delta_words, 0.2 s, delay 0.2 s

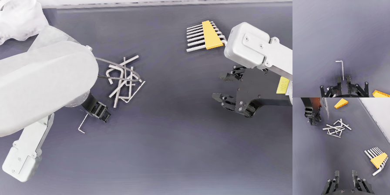R 104 624 169, -63 75 23, 34 0 94, 30. L -138 699 152, -1 100 0, -87 -1 49, 11. Camera 720, -4 97 24, 100 4 0

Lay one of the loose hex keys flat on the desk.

R right 0 tipaway 0 close 1 L down 10 away 1 tipaway 0 close 1
